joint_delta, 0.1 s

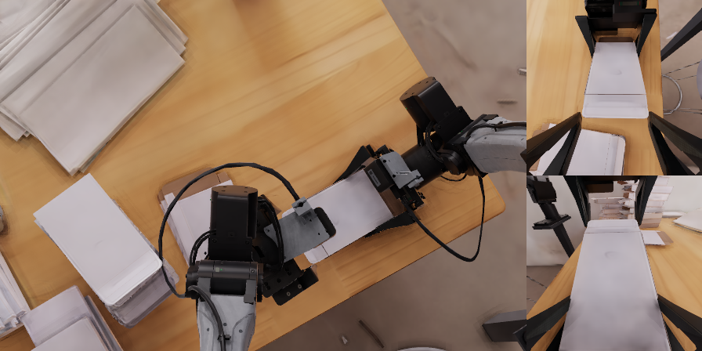R joints 7 121 50 0 -70 -68, 314 -109 19, -1 95 -32, 100 0 -1, 86. L joints -34 110 77 -35 26 50, 315 7 79, 2 -55 -83, -100 -2 -1, 90. Camera 206 120 1264, 17 -11 -98, -52 -86 0

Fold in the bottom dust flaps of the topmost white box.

R500500500500500500498 L498506505501507500495
